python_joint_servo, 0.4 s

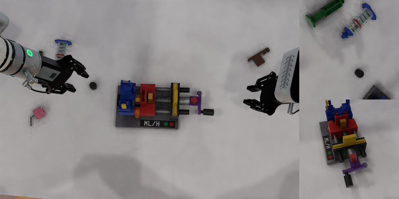R joints 35 78 -116 -64 -85 -66 109, 385 -207 106, 14 48 -87, 97 -26 1, 26. L joints -45 -77 121 65 85 67 121, 395 178 134, 8 -43 -90, 65 -66 38, 37. Camera 158 9 917, 25 1 -97, 4 -100 0
right.servo_j([0.605, 1.367, -2.030, -1.109, -1.483, -1.149, 1.905])
right.gripper.move(0.026)
left.servo_j([-0.778, -1.345, 2.117, 1.138, 1.486, 1.177, 2.119])
left.gripper.move(0.037)

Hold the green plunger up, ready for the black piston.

left.servo_j([-0.716, -1.244, 2.163, 1.213, 1.674, 1.152, 2.668])
left.gripper.move(0.042)
